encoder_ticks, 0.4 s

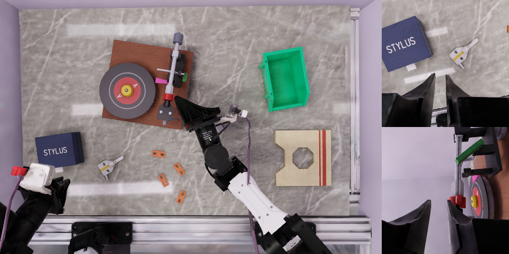R joints 41 114 54 56 21 96, 429 33 169, 94 34 -6, -8 6 -99, 24. L joints 22 54 57 -59 21 28, 216 344 192, 62 -13 -77, -21 -98 0, 14. Camera 359 1 856, 0 1 -100, 0 -100 -1
2511,3350,2661,2690,2289,3143,24,2299,2667,2696,1376,2285,2362,14

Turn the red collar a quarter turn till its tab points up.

2505,3387,2677,2669,2284,3140,24,2299,2667,2696,1376,2285,2362,15
